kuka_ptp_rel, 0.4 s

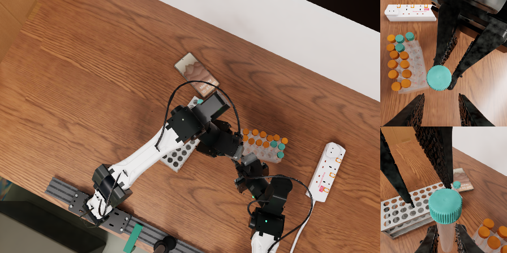R joints 9 75 47 -3 -44 -22, 339 -75 234, 49 79 -37, 84 -54 -1, 14. L joints -28 114 118 -75 40 57, 342 -44 273, -4 -67 -74, -100 3 3, 32. Camera 159 -11 1470, 16 8 -98, 44 -90 0

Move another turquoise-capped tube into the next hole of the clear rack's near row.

R: PTP_REL {A1 -7.91, A2 2.66, A3 -3.00, A4 9.99, A5 7.19, A6 5.03}
R: GRIP(9.1)
L: PTP_REL {A1 6.24, A2 -10.37, A3 -19.43, A4 23.43, A5 -8.60, A6 -21.87}
L: GRIP(31.6)
